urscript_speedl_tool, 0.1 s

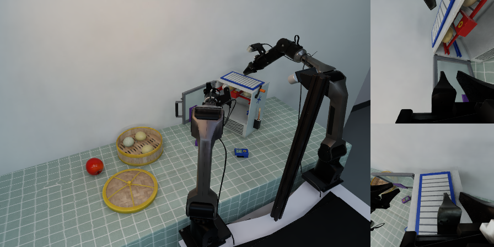R 310 537 1212, -57 71 42, 68 11 73, 31. L 125 598 1092, 12 20 97, 20 95 -23, 35. Camera 841, 0 58 82, 100 0 0

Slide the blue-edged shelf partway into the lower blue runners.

speedl(in_tool([0.000, 0.000, 0.000, 0.00, 0.00, 0.00]), a=5) # right
rq_move(173) # right
speedl(in_tool([0.104, -0.035, 0.017, 0.27, 0.58, 0.34]), a=5) # left
rq_move(168) # left
